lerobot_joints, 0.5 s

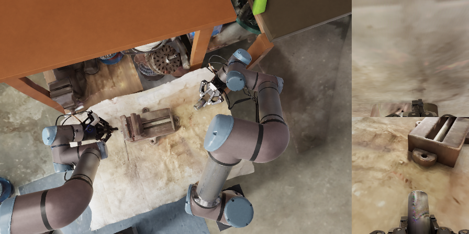R joints 55 -59 101 -97 -69 27, 497 -333 20, -23 60 -77, 93 36 0, 31. L joints 81 -55 117 -155 -140 87, 521 106 20, -9 -76 -64, 99 -11 0, 0. Camera 198 -67 1452, 19 -8 -98, -36 -93 1
{"right_j1.pos": 54.6, "right_j2.pos": -58.8, "right_j3.pos": 101.2, "right_j4.pos": -97.0, "right_j5.pos": -68.8, "right_j6.pos": 27.0, "right_grip.pos": 35, "left_j1.pos": 80.7, "left_j2.pos": -54.9, "left_j3.pos": 116.6, "left_j4.pos": -154.6, "left_j5.pos": -139.6, "left_j6.pos": 86.6, "left_grip.pos": 1}

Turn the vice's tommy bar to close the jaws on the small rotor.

{"right_j1.pos": 55.7, "right_j2.pos": -62.4, "right_j3.pos": 103.0, "right_j4.pos": -99.0, "right_j5.pos": -69.6, "right_j6.pos": 26.1, "right_grip.pos": 0, "left_j1.pos": 80.3, "left_j2.pos": -58.1, "left_j3.pos": 124.2, "left_j4.pos": -159.8, "left_j5.pos": -139.5, "left_j6.pos": 85.9, "left_grip.pos": 0}
